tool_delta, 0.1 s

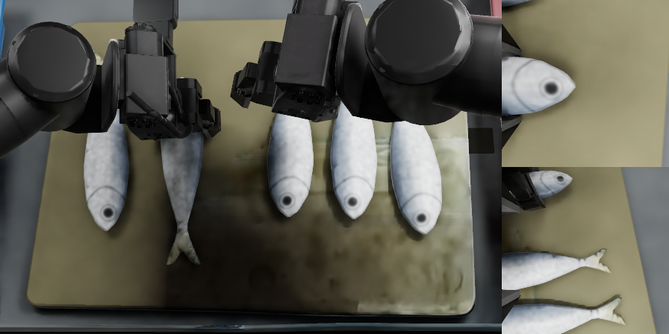R -36 705 300, -19 97 15, 96 21 -17, 75. L -172 802 311, 0 99 11, 100 0 3, 61. Camera 1624, -10 95 30, 99 10 0

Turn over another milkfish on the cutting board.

R502499493506497505500 L499500500500500500488
